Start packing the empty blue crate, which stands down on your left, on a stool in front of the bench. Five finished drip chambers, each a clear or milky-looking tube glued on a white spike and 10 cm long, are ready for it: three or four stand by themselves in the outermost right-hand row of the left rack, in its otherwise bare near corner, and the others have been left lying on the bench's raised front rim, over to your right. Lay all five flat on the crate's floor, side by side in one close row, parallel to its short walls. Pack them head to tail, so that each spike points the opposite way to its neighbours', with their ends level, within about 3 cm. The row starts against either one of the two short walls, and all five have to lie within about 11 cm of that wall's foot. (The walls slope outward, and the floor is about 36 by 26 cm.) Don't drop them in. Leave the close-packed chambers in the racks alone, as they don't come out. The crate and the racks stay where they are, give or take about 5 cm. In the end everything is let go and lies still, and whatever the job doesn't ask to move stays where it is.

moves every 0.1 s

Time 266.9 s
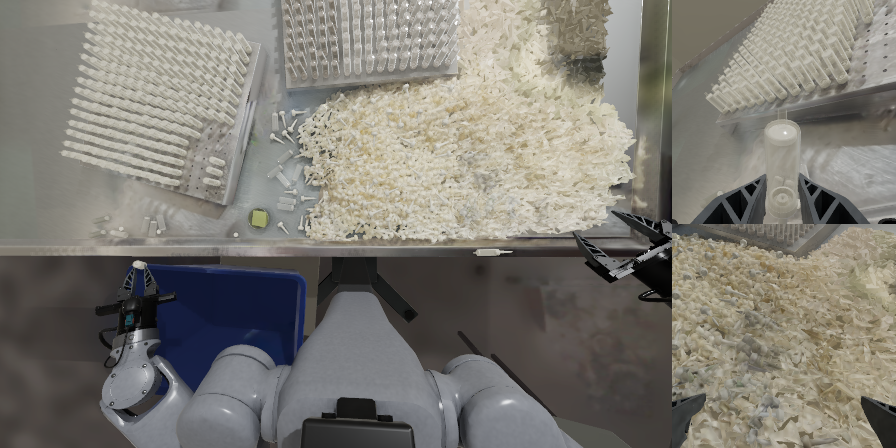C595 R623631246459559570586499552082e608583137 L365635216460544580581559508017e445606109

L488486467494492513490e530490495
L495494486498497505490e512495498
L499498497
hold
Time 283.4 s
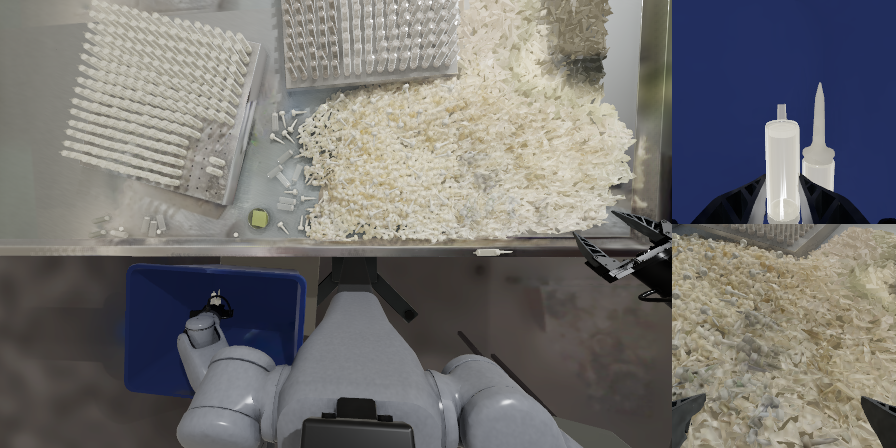C595 R623631246459559570586499552082e608583137 L363723161467594498406467508017e438623118

L493500501
L497500501500500500514
L500500501501500500508e504504502
L501496501501500500506e506502500
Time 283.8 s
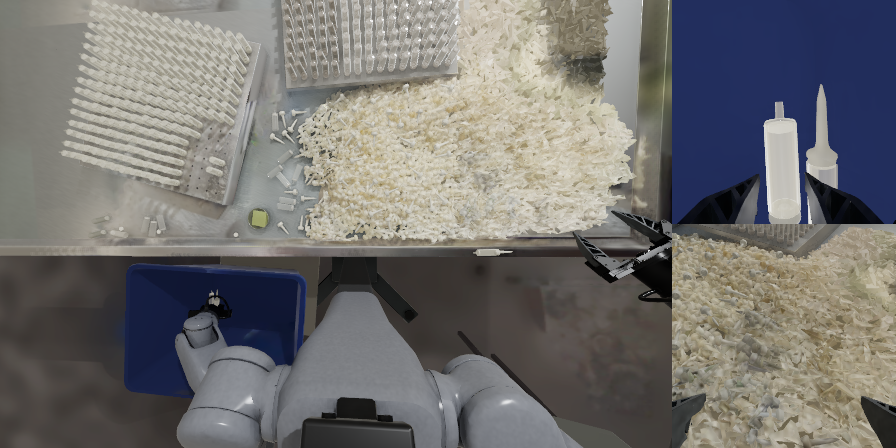C595 R623631246459559570586499552082e608583137 L362723161467594499406467509025e437623118

L500492501
L500484500
L501479499
L513469500
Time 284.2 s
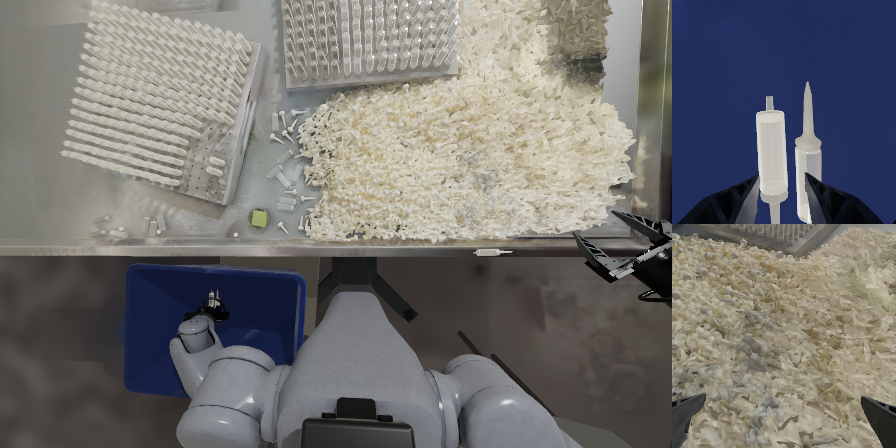C595 R623631246459559570586499552082e608583137 L363716161467594499406467508025e439620116

L526462501500501502500
L513462511501508505500
L494464520502513508500
L482466526502515511516e502494497
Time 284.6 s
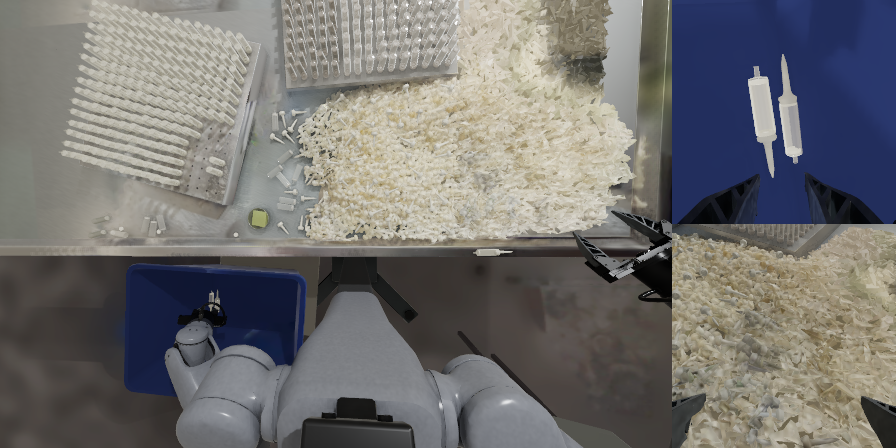C595 R623631246459559570586499552082e608583137 L365701167460591505411460520028e444613112

L479468527502516511516e500499499
L482470527501515510509
L482469526500515510500
L485469526500516511500
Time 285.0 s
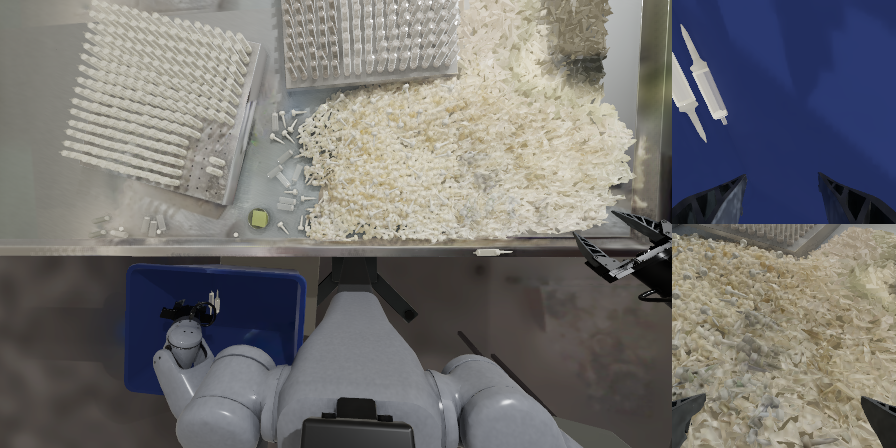C595 R623631246459559570586499552082e608583137 L358689178450585517424447538040e442611111

L486468524500516511500e500500500
L489468524499516510500e502503501
L489468523499514510500
L492468522497515511500
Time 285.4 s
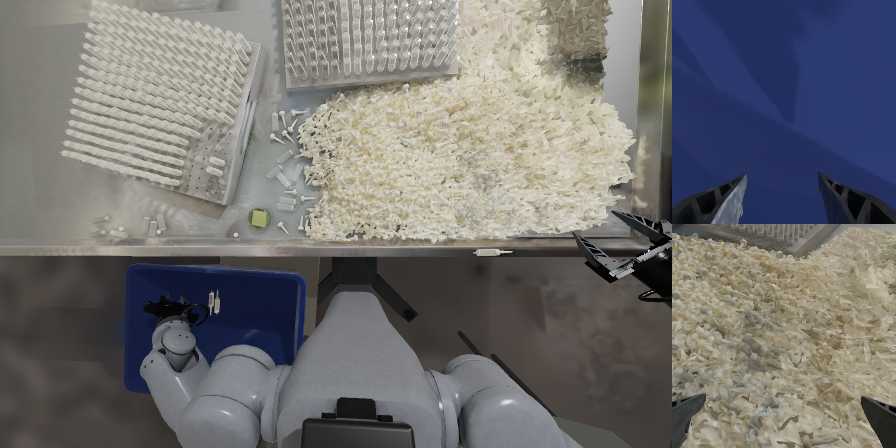C595 R623631246459559570586499552082e608583137 L354678186444578526440440552040e441610111

L493468522496515511500
L495469521496515511500e501505501
L496469520496515511500e505510502
L498470518496513510500
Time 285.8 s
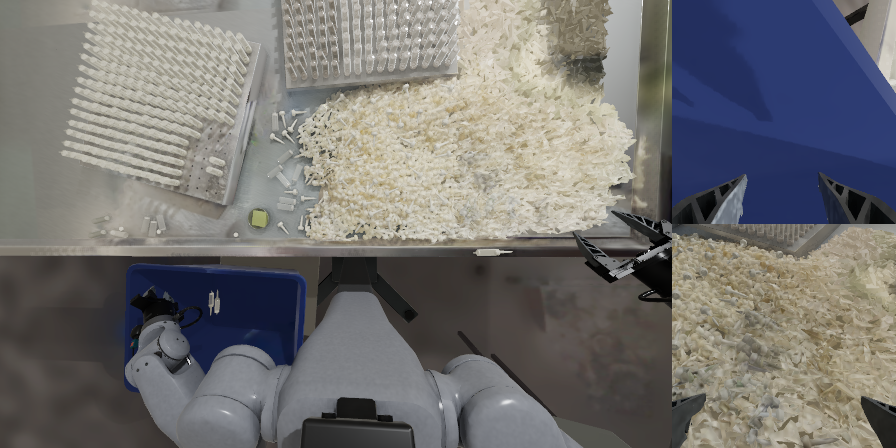C595 R623631246459559570586499552082e608583137 L352666194439571534463436568040e440609111

L498470517495513511500
L499470516493514512500e501503501
L501471515493514512500e503508502
L501471514494512511500
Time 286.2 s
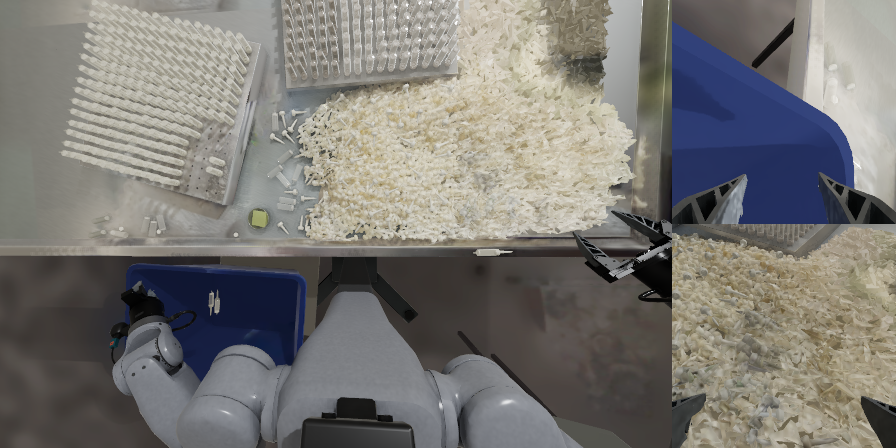C595 R623631246459559570586499552082e608583137 L352655200436565540488440579040e440609111

L501472513493512511500
L501482508496508507500e500504501
L501493503499502502500e504510503
hold
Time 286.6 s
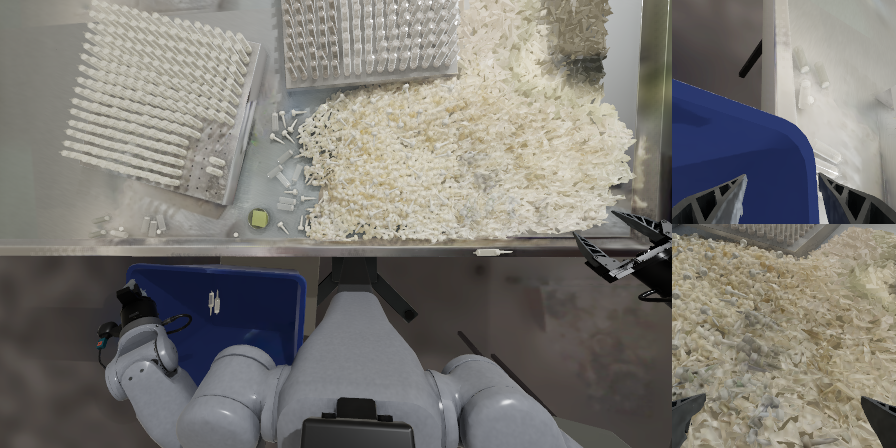C595 R623631246459559570586499552082e608583137 L352648203434562543502444583040e439609111

L499498501
L499499501
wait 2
L499499503500501501500e499501500
L497497510501504504500e496502502
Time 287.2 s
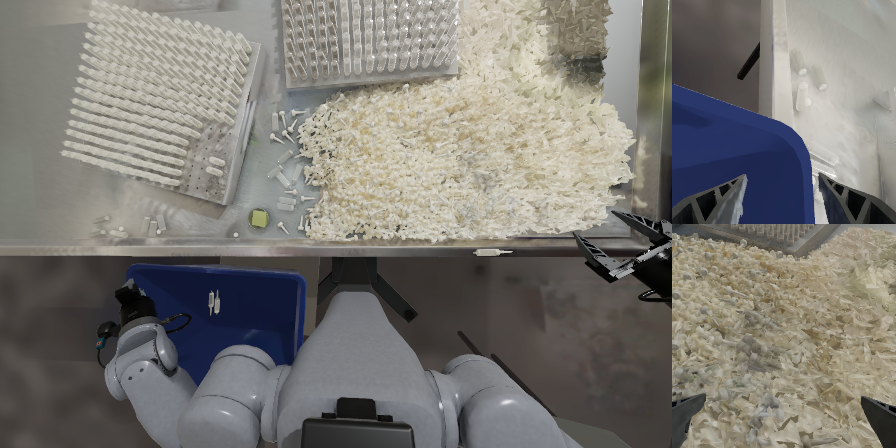C595 R623631246459559570586499552082e608583137 L352647205433560544504444583040e439609111

L494495520502507507500e492505503
L493494529503510509500e487507506
L495492539504514511500e483509508
L498491546504517514500e480511510
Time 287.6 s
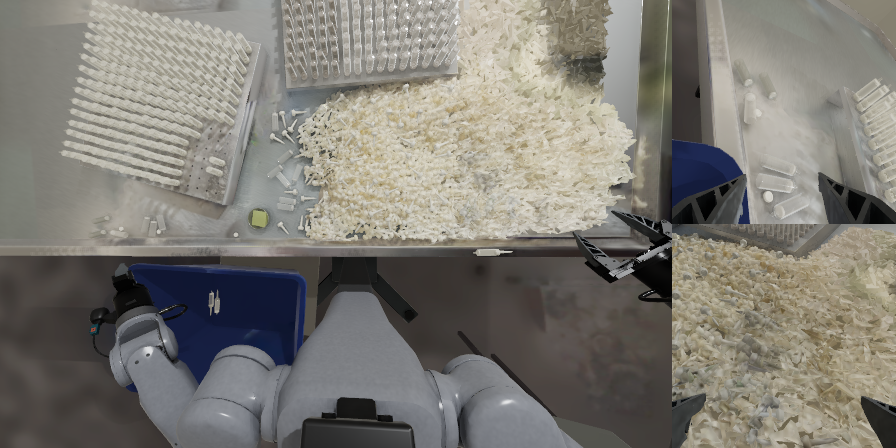C595 R623631246459559570586499552082e608583137 L349643217433547557526443578040e433612114

L503490553504520515500e478512512
L512491559503522516500e475512515
L520492562503525517500e474512517
L531496563502528517500e474511519
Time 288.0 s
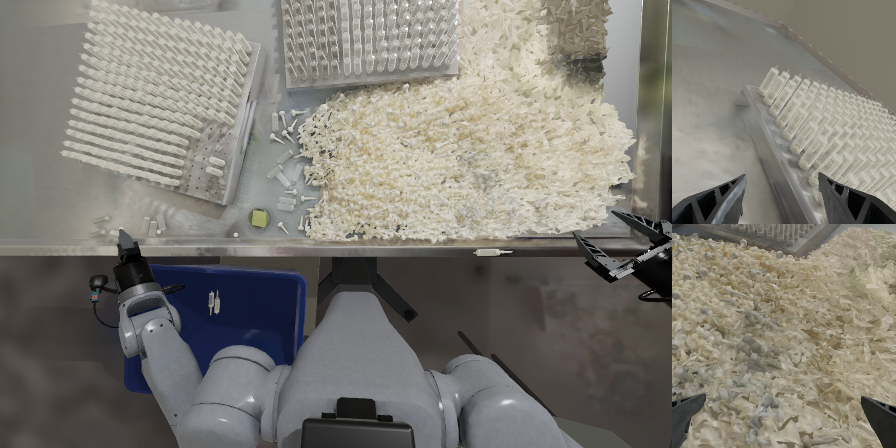C595 R623631246459559570586499552082e608583137 L354638241447528580564451560040e424617120

L538501559500530518500e473510520
L547506556499531517500e474509521
L551512549497531516500e474508522
L555517541496531516500e476506522
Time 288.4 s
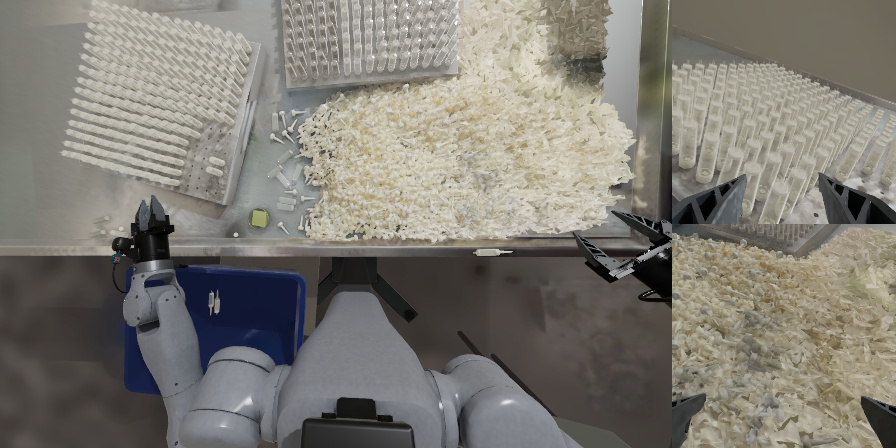C595 R623631246459559570586499552082e608583137 L374641263481521596593474524040e413620128

L553522532494529515500e478504522
L550526523493527513500e480502521
L544527515493525512500e482501519
L536527508493521510500e485500516
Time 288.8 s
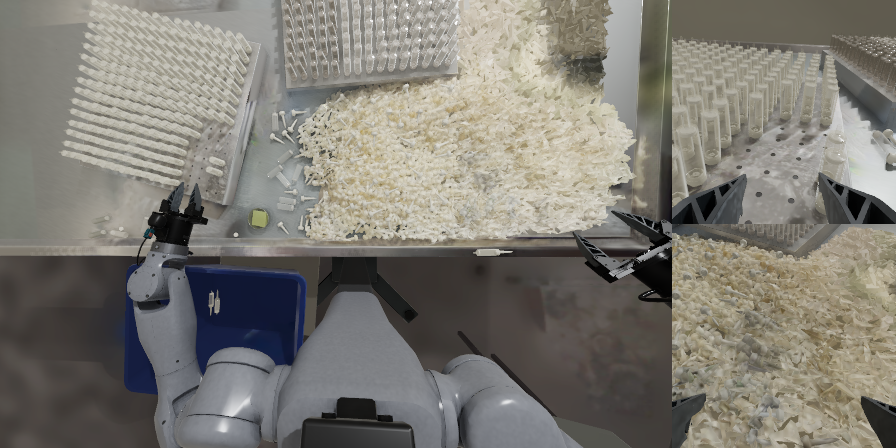C595 R623631246459559570586499552082e608583137 L393651271513530595599493488040e406621135

L528523504494517508500e489500513
L520518501495512506500e492500510
L511511500497507504500e495500506
L505505500498503501500e498500503
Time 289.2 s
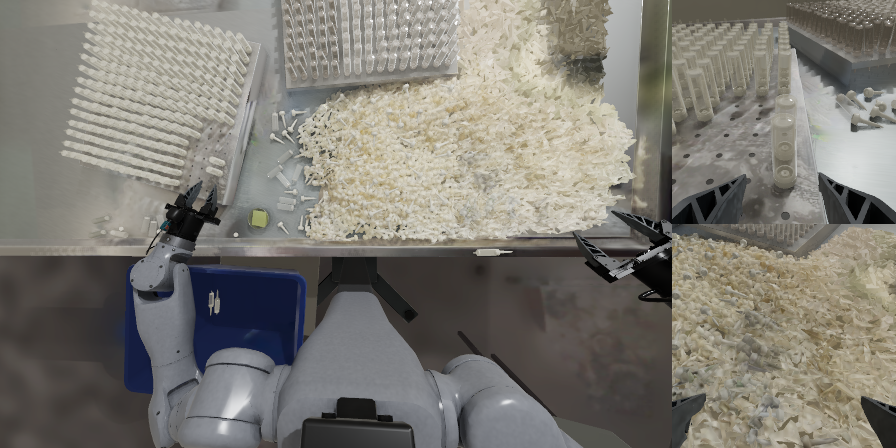C595 R623631246459559570586499552082e608583137 L400657272524536590597500474040e403621139

L501502500
hold
hold
hold
L503503505
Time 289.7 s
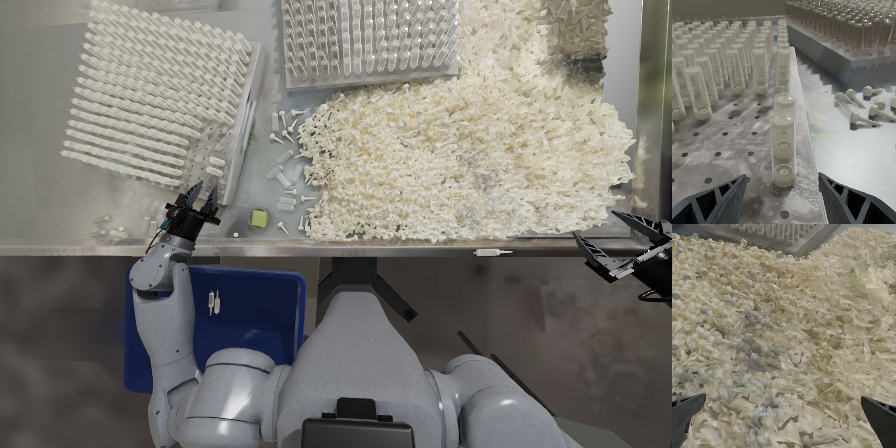C595 R623631246459559570586499552082e608583137 L400657272525537589596499473040e402621140

L504505510
L505506512
L504506512
L504506512
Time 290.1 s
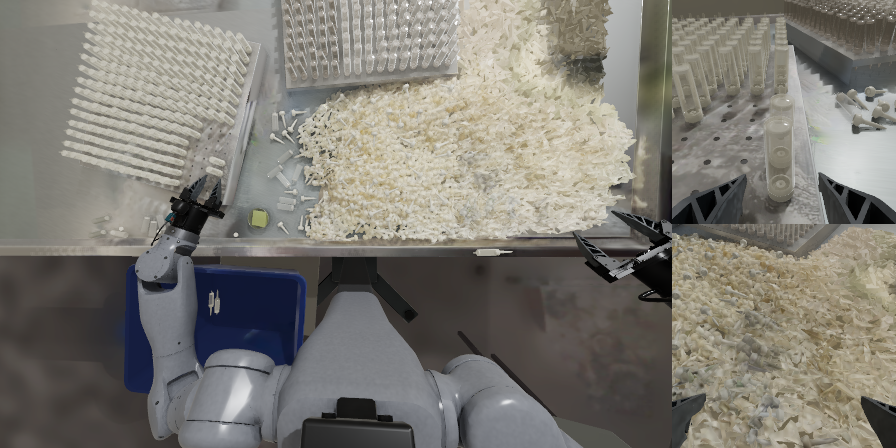C595 R623631246459559570586499552082e608583137 L402660277525537589596499473040e401623143

L504505513
L503505511
L503504510
L501502505500500501461
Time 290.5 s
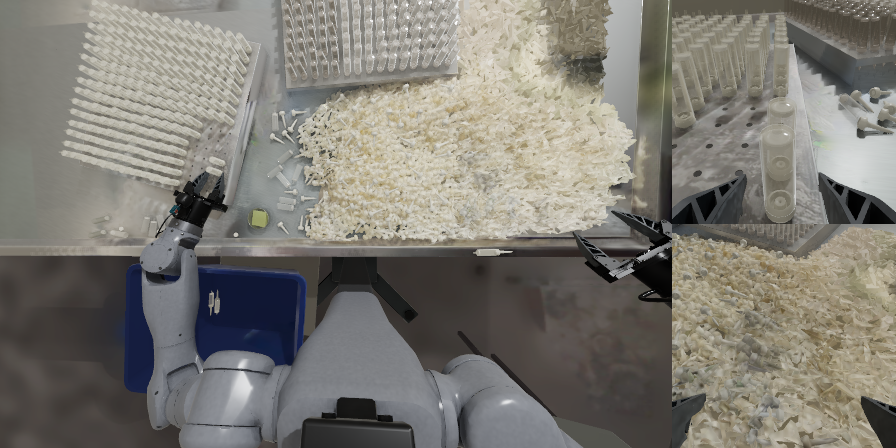C595 R623631246459559570586499552082e608583137 L403661281525537589596499473033e399624147

L501501502500500501461
L500501500500500500475
L500500500500500500484
L500501500500500500484
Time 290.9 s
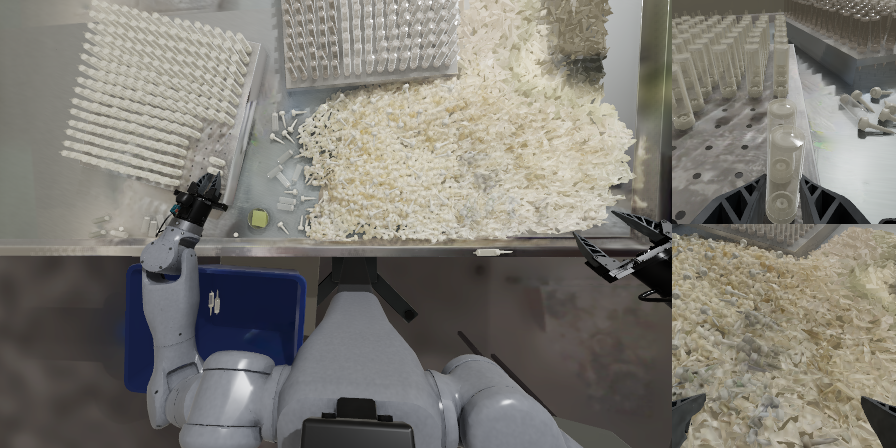C595 R623631246459559570586499552082e608583137 L403661281525537589596500473017e399624147

L500501500500500500484
L500494500
L500487500
L500475500
L500468500
